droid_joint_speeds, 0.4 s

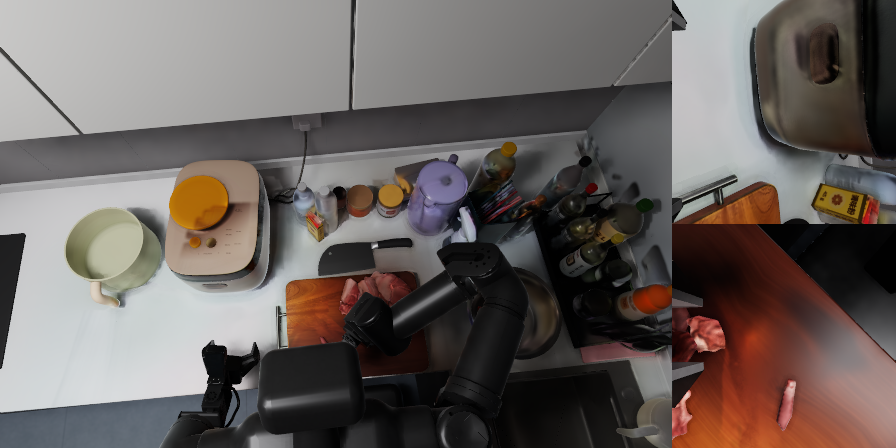R joints 92 -146 -49 -138 -10 58 39, 238 -111 84, 0 0 -100, 70 71 0, 42. L joints 58 9 3 -142 4 27 -3, 256 229 110, 81 -12 -57, -15 -99 -1, 107. Camera 65 -45 1342, 38 -3 -93, -10 -99 -1

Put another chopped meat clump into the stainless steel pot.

[0.03, -0.03, 0.03, 0.05, 0.03, -0.03, -0.02, 0.60, 0.00, 0.00, 0.00, 0.00, 0.00, 0.00, 0.00, 0.00]
